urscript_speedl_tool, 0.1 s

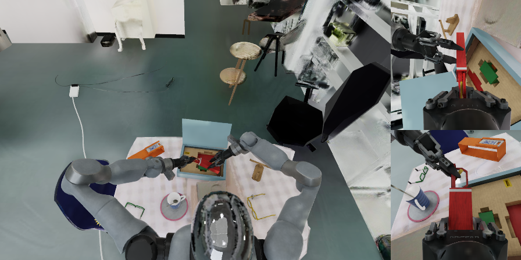R 99 1108 624, -73 67 -15, 14 36 92, 48. L 9 1074 642, 73 50 47, -42 87 -27, 14. Camera 1258, 1 78 63, 100 -1 0

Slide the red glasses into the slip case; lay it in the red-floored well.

speedl(in_tool([0.000, 0.000, 0.000, 0.00, 0.00, 0.00]), a=5) # right
rq_move(243) # right
speedl(in_tool([0.015, 0.001, 0.020, 0.02, -0.03, 0.00]), a=5) # left
rq_move(255) # left
